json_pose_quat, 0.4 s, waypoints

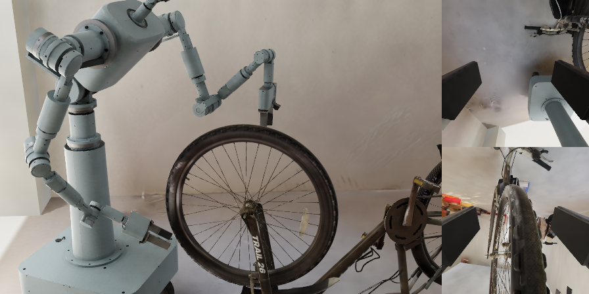R 190 -70 527, 85 26 -46, -35 93 -13, 88. L 450 405 887, -1 0 -100, 1 -100 0, 88. Camera 1006 -1674 1570, -32 88 -34, 94 35 0
{"right": {"position": [0.190, -0.070, 0.527], "rotation": [0.516, -0.188, 0.835, 0.038], "gripper": 0.088}, "left": {"position": [0.450, 0.405, 0.887], "rotation": [0.001, 1.000, 0.005, -0.006], "gripper": 0.088}}

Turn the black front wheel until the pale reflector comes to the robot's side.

{"right": {"position": [0.215, -0.032, 0.557], "rotation": [0.515, -0.167, 0.840, 0.032]}, "left": {"gripper": 0.087}}
